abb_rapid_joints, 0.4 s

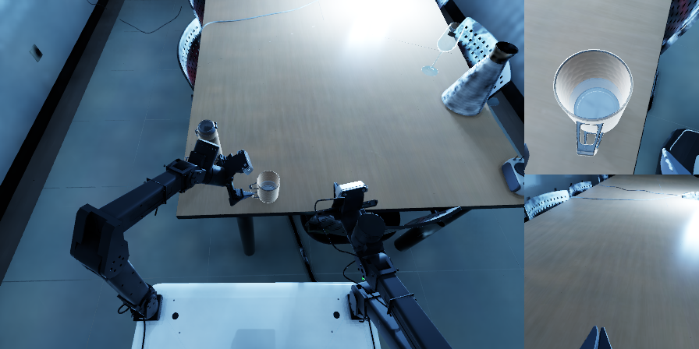R joints 12 40 12 21 1 0, 299 -241 185, 97 20 -14, 20 -98 0, 0. L joints -28 99 72 -25 32 36, 343 25 139, 21 -72 -66, -96 -29 1, 85. Camera -84 -24 891, 52 0 -86, 0 -100 0
T_ROB_R: MoveAbsJ [11.6,39.6,12.3,21.4,1.0,0.1], vmax, fine, tool0;
T_ROB_R: g_MoveTo 0.0;
T_ROB_L: MoveAbsJ [-28.0,98.8,71.7,-25.0,31.7,36.0], vmax, fine, tool0;
T_ROB_L: g_MoveTo 84.6;

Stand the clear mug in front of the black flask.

T_ROB_R: MoveAbsJ [7.0,35.6,10.1,21.7,-2.3,-0.5], vmax, fine, tool0;
T_ROB_L: MoveAbsJ [-29.7,102.7,77.5,-29.2,29.8,35.9], vmax, fine, tool0;
T_ROB_L: g_MoveTo 85.0;
